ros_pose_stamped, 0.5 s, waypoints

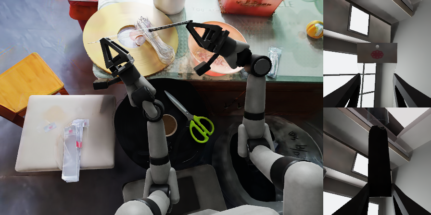R 540 -54 271, 50 83 27, -66 15 74, 29. L 556 187 226, 71 45 53, -66 17 73, 42. Camera 150 173 719, 34 -18 -92, -22 -97 11
right_pose: {position: {x: 0.5402, y: -0.0541, z: 0.2706}, orientation: {x: -0.048, y: 0.602, z: 0.649, w: 0.462}}
right_gripper: {position: 0.0288}
left_pose: {position: {x: 0.5559, y: 0.1874, z: 0.2263}, orientation: {x: 0.116, y: 0.469, z: 0.632, w: 0.606}}
left_gripper: {position: 0.0423}

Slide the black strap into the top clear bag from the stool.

right_pose: {position: {x: 0.5419, y: 0.0051, z: 0.2598}, orientation: {x: -0.048, y: 0.602, z: 0.650, w: 0.462}}
right_gripper: {position: 0.0156}
left_pose: {position: {x: 0.5559, y: 0.1874, z: 0.2262}, orientation: {x: 0.116, y: 0.469, z: 0.633, w: 0.605}}
left_gripper: {position: 0.0296}
